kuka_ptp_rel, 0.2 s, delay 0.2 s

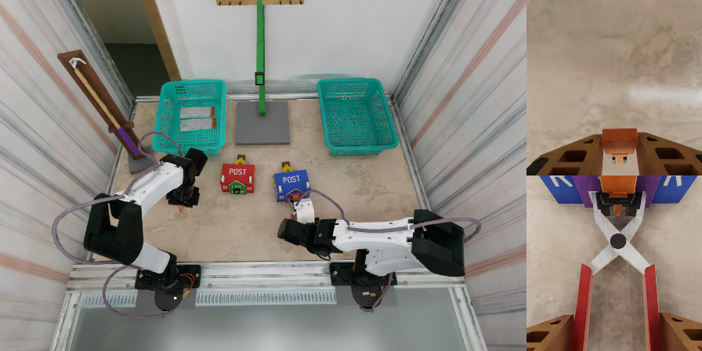R joints 73 71 28 -29 31 57, 154 -119 37, 58 9 -81, 16 -99 0, 52. L joints -20 85 54 -62 -17 -15, 227 278 65, 3 30 -95, -7 -95 -30, 19. Camera -172 -3 950, 49 0 -87, -1 -100 -1

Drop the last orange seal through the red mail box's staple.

R: GRIP(50.3)
L: PTP_REL {A1 -7.80, A2 -1.88, A3 -1.84, A4 3.50, A5 -4.85, A6 -5.65}
L: GRIP(12.8)
